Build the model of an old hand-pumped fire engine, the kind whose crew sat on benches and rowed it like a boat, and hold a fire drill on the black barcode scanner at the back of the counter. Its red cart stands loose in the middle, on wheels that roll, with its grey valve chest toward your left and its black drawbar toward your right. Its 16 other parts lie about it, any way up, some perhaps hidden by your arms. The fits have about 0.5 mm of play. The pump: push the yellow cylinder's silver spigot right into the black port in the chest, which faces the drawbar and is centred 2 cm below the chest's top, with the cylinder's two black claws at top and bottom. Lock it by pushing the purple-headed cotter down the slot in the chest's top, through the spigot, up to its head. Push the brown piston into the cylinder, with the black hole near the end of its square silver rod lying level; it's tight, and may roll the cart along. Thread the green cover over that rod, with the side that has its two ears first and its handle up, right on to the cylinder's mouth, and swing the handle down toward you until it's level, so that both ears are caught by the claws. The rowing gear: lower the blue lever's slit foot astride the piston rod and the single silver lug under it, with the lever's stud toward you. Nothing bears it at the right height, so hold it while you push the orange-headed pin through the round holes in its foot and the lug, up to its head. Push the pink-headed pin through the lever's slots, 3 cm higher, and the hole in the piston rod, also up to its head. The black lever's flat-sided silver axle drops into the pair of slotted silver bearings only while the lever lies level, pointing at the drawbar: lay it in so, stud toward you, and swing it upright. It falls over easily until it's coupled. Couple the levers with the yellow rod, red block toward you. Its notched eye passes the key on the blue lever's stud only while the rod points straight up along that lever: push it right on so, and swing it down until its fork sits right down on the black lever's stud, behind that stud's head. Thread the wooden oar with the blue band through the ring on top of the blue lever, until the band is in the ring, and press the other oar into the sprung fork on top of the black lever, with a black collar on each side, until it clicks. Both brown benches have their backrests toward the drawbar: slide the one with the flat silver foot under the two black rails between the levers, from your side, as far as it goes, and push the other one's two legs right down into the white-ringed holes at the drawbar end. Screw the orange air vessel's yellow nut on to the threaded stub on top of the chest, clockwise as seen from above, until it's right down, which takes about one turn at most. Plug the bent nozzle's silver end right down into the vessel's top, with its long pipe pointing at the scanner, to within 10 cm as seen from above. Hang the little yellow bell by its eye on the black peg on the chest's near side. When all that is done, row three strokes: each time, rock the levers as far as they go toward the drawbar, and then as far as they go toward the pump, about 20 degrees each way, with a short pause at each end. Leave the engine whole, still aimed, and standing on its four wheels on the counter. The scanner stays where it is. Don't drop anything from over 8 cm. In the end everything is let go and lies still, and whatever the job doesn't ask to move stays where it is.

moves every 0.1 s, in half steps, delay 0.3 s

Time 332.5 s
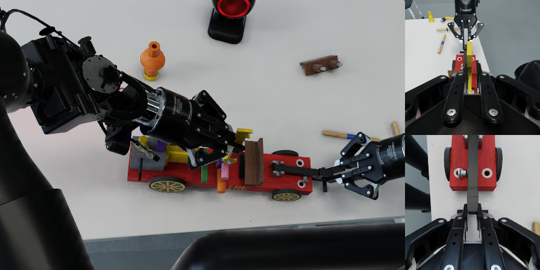C563 R598711331444583500501500600014e654606302 L544674328589546495504503600014e461595304

L496506500
L498506500
L498506502
L498506502
L496506502
L496502502
L498500502
L498498504
L498496504
L498496504
L500496504
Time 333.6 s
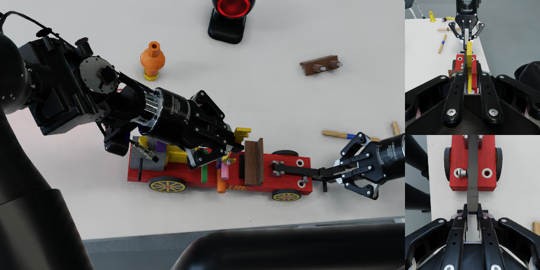C563 R598711331444583500501500600014e654606302 L543674328589546496503504600014e460595303

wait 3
R500488500499500486490
R500474500501500472490
R498462502501498466490 L510500501503502514490
R496456504501498464490 L518502500503502530490
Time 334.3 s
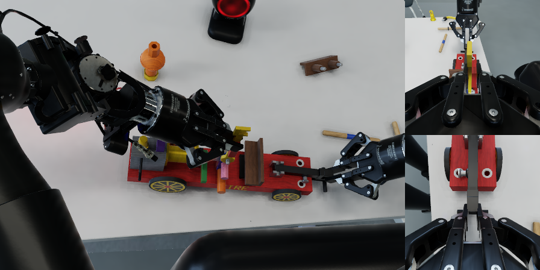C563 R598711331444583500501500600014e654606302 L543674328589546496502504600014e460595303

R492456503502498462490 L528500497504502539490
R487456505502498462490 L530502497504502545490
R484458504501496464508 L530504497506504545509
R481460506501496464500 L532506497506506545500
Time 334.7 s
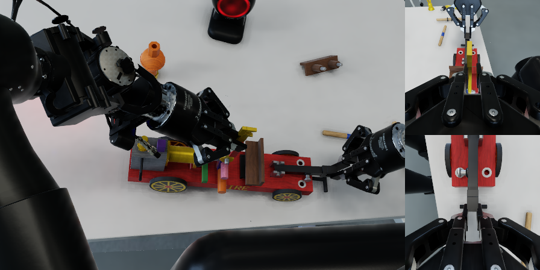C563 R598705331469595500503501600014e650596305 L545675329581558496502504600014e465589304

R465448505502496476500e427444529 L530510497506504545500
R451436505503496490500e434434514 L532512497506504547500
R439434510503494506500 L545532496505504529500
R433444510502496516500 L559550496505506511500
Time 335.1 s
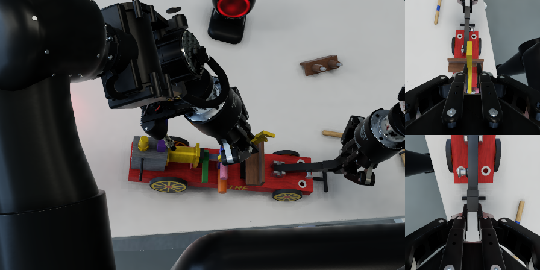C563 R596697330495600499504501600015e641589310 L550676328558581497501504600015e480579305

R439462506502500516500 L541562494e526562527
R449474505503500514500e474472498 L525562492e505564527
R472486503501498508500e476474498 L511538495
R489492505 L505516494
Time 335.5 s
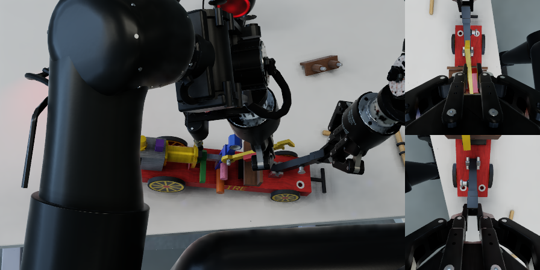C563 R586686331492600499502501600015e634581311 L558681328544590499502500600016e495578305

R498498504 L502504498
L500504498
L500504498
L500504498
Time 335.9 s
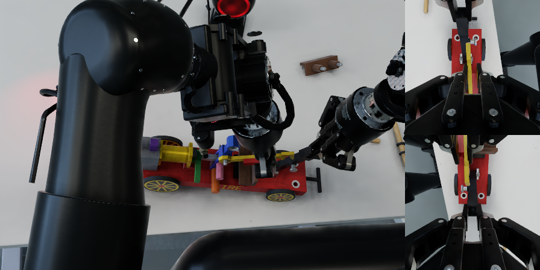C563 R580683331486599500502501600015e631578311 L561688328543590498502501600015e496585309

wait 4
R482496500500502502500
R464494499502502504500
R450492499501500508500
R448496497499500510500e459484506 Le479516506
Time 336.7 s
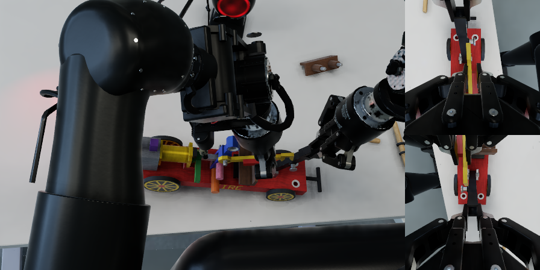C563 R579683332486599500502500600015e630578311 L561689328543590498503501600015e496586309

R456500496499500508500e453480506 L500504496e477522508
R466502499 L507506491
R480504496 L507502491
R494504495 L505500494
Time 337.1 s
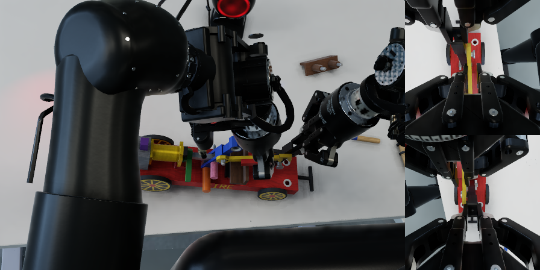C563 R570681332480598501503500600015e626576312 L560690328541591499503500600015e495587309

R502506496 L504498496
R502506496 L504498496
R502504496 L504498496
R503504494 L504498496
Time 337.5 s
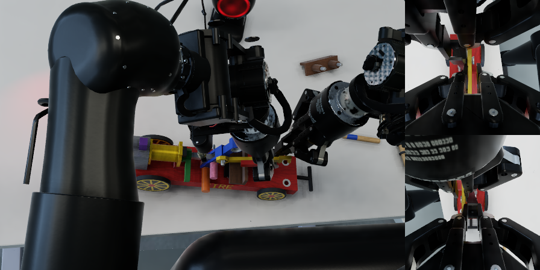C563 R566681332479598502502499600015e621575313 L560690327542591499502501600015e493588310

R503504494 L504498496
R502504496 L504498496
R492504497 L501488494
R482504496 L499478490
R492506497498498498500 L497472494
R511506495e473480493 L496472502
R513506495e476480494 L500480504e480500500
R511506495 L500490502e486506503
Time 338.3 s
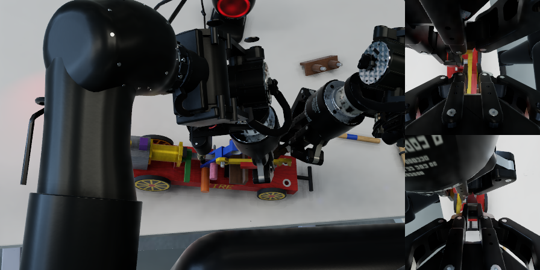C563 R564681333479598502502499600015e620575313 L560689326542591498502501600015e492587309

R505506494
R505506494
R505506494
R505506494
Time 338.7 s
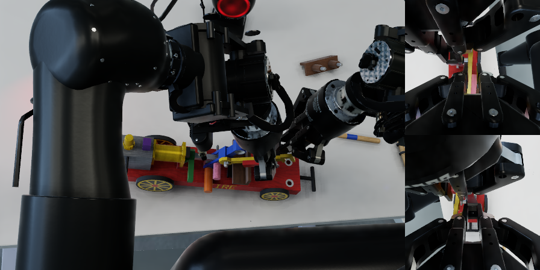C563 R565681333479598501502499600015e617572312 L560686326543590498503501600015e490586309

R505506494
R505504494
R505504494
R525508494499502494500 L504514500
R543510494497502490500 L508526499
R549512495497500490500 L508532499
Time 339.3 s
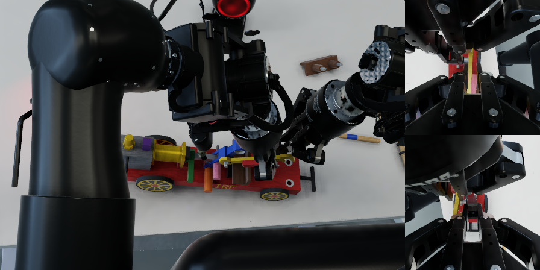C563 R565681333479598501501499600015e617572312 L560685326543590498503501600015e490587309

R541510494499500492500e491486493 L504530498
R522506496e488488495 L500520498e495522506
R508502497 L498508500e494514503
R502500498 L498502502
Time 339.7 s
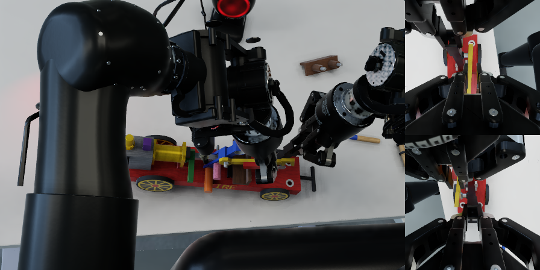C563 R572683332485599500502500600015e618572312 L562689326543590498503501600015e491590310

L496502502
L496502502
hold
hold
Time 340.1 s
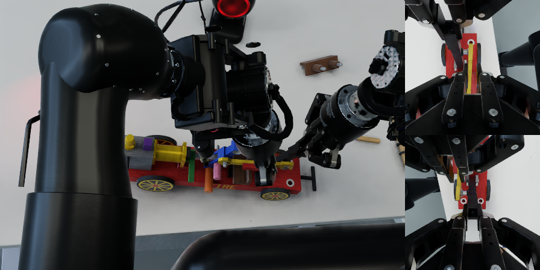C563 R574683332486599500502500600015e617570311 L562691326543590498503501600015e491592311

hold
R498500498 L500498504
R494498497 L499496506
R496498500 L499496506
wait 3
